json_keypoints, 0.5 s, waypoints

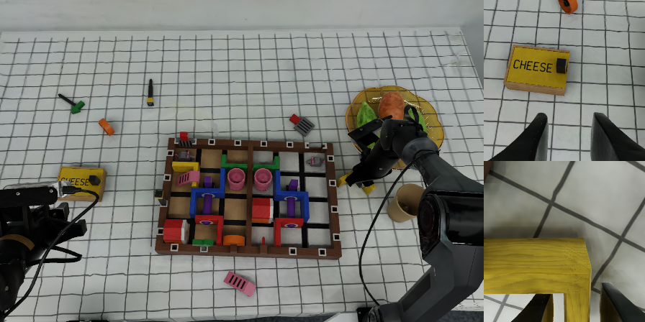R 328 -325 30, 0 0 -100, 47 -88 1, 26. L 206 301 235, 68 2 -74, 4 -100 0, 24. Camera 0 -2 866, 42 -3 -91, -4 -100 2
{"right": {"points": [327.8, -324.4, 150.1, 317.3, -304.5, 30.0, 338.9, -345.5, 30.3]}, "left": {"points": [124.9, 298.1, 323.3, 206.8, 279.0, 234.9, 205.0, 323.2, 234.8]}}

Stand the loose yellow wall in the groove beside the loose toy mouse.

{"right": {"points": [328.2, -323.7, 152.9, 324.4, -315.4, 32.9, 333.7, -333.1, 33.0]}, "left": {"points": [124.9, 298.3, 323.2, 206.7, 279.4, 234.7, 205.0, 323.2, 234.6]}}
